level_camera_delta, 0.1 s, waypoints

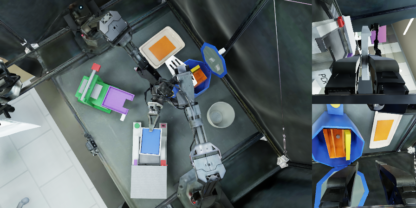R 121 1052 325, 3 91 41, -68 -28 68, 35. L -5 1116 64, -7 -1 -100, -16 -99 2, 9. Camera 1283, 1 99 16, 100 -1 0

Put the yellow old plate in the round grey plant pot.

R528519510494509492501 L495512475502497511491
